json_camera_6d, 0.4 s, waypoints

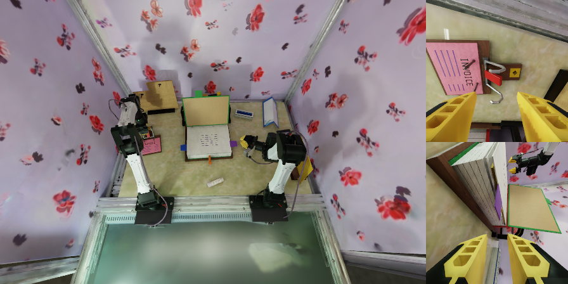R 182 -8 1036, -87 -30 39, -13 -63 -77, 30. L -433 -90 1061, -5 46 89, -24 -87 44, 61. Camera 963, 0 -50 -86
{"right": {"position": [0.182, -0.008, 1.036], "rotation": [-0.476, 0.719, -0.507, -0.131, -0.627, -0.767], "gripper": 0.030}, "left": {"position": [-0.433, -0.090, 1.061], "rotation": [-0.971, 0.189, -0.148, -0.235, -0.867, 0.439], "gripper": 0.061}}

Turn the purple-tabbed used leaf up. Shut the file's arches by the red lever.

{"right": {"position": [0.178, 0.006, 1.029], "rotation": [-0.444, 0.719, -0.534, -0.120, -0.639, -0.760], "gripper": 0.031}, "left": {"position": [-0.430, -0.084, 1.058], "rotation": [-0.972, 0.207, -0.113, -0.236, -0.848, 0.474], "gripper": 0.063}}
